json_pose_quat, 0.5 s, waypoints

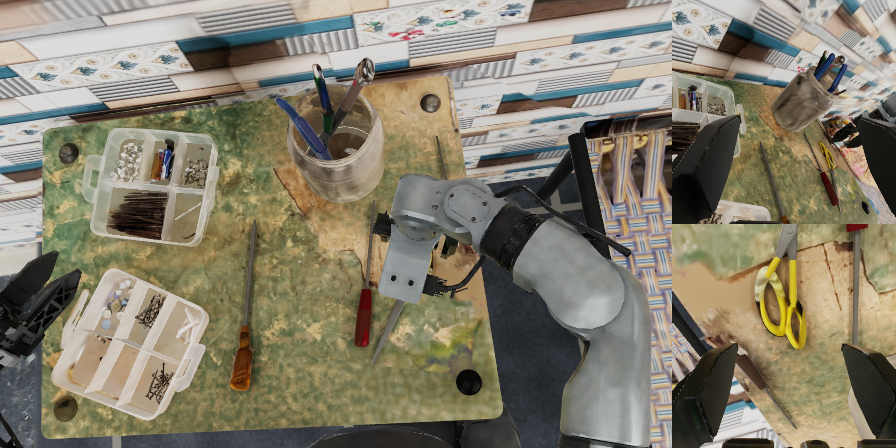R 306 -41 70, -4 2 -100, 38 92 0, 67. L 279 347 232, 76 -63 -16, -43 -67 60, 72. Camera 148 -9 848, 24 9 -97, -7 -99 -11
{"right": {"position": [0.306, -0.041, 0.070], "rotation": [0.019, -0.196, -0.980, -0.005], "gripper": 0.067}, "left": {"position": [0.279, 0.347, 0.232], "rotation": [0.404, 0.761, -0.015, 0.508], "gripper": 0.072}}

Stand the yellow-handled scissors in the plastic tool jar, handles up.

{"right": {"position": [0.300, -0.042, 0.039], "rotation": [0.022, -0.113, -0.993, -0.003], "gripper": 0.068}}
